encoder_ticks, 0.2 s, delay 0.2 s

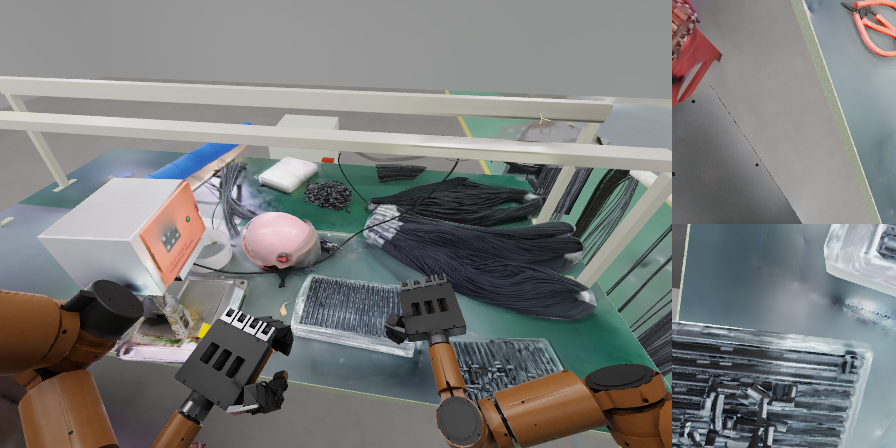R joints 123 -91 1 62 -50 -97 -79, 550 -209 82, 12 -7 -99, -80 59 -14, 22, tips -95 -80 143, -91 -106 141, -61 -115 141, -37 -90 42, -19 -109 35. L joints -123 -91 20 99 73 -111 85, 397 115 159, 17 -37 -92, 98 17 11, 41, tips -94 77 146, -98 118 149, -73 135 148, -37 90 43, -18 109 35. Torso joints 583. Base. Head 0 39. Camera 95 -1 787, 78 0 -63, 0 -100 0
3449,1014,2065,2753,1479,939,1149,22,-95,-80,143,-91,-106,141,-61,-115,141,-37,-90,42,-19,-109,35,647,1014,2273,3170,2874,786,3015,41,-94,77,146,-98,118,149,-73,135,148,-37,90,43,-18,109,35,583,0,0,2048,2048,2494

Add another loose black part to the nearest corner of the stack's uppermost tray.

3460,1015,2053,2745,1479,969,1155,21,-95,-80,143,-91,-106,142,-61,-115,141,-38,-91,42,-19,-109,35,647,1014,2273,3170,2874,786,3015,40,-95,77,146,-98,118,149,-73,135,148,-37,91,43,-18,109,35,583,0,0,2048,2048,2494
